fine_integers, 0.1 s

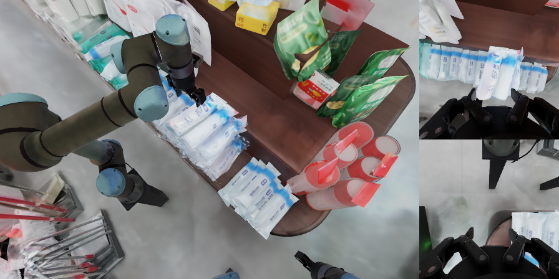R 352 -428 240, 0 0 -100, 0 100 0, 88. L 454 317 535, 0 -1 -100, 18 -98 1, 88. Camera 236 -54 1188, 22 29 -93, 71 -71 -5
35215,-42850,24042,68,-31372,-34,8758,45370,31725,53529,31217,2856,-76,8760

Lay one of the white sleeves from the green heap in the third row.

35226,-42844,24047,68,-31377,-29,8760,50326,39662,51347,31212,2883,-98,8760
